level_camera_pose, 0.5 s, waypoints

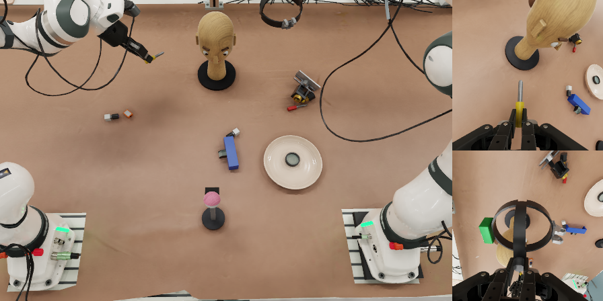R 176 648 815, -45 88 -12, 27 1 -96, 18. L -244 861 724, 55 84 1, 65 -42 -64, 13. Camera 1072, 1 91 42, 100 -1 0
R544662454455588488527501404018 L439715431555584501565458436013

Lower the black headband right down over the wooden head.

R499661455450587500500500400000 L439715432557582501564456437000
